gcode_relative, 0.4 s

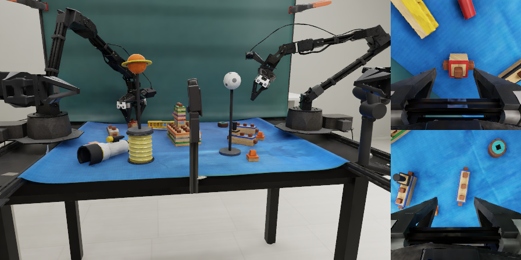R 87 -290 162, 22 45 -86, 91 -42 1, 56. L 289 212 41, 0 -1 -100, -79 61 -1, 55. Camera -979 107 274, 96 -14 -22, -15 -99 0

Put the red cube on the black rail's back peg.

T1 G91 G1 X0.0 Y0.0 Z0.0 A0.0 B0.0 C0.0 S56.2
T2 G91 G1 X0.3 Y-0.2 Z0.1 A0.0 B0.0 C0.0 S56.4
